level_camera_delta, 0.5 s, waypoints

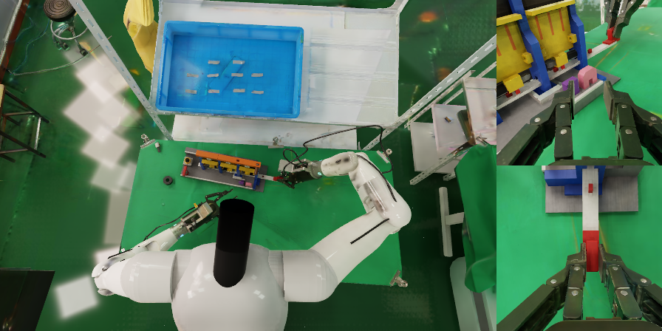R 152 1281 342, -49 87 8, 20 1 98, 12. L -59 1271 268, 80 15 58, 58 10 -81, 31. Camera 1347, 1 95 30, 100 -1 0

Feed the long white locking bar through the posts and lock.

R482499504500499500488 L500500500500500500501
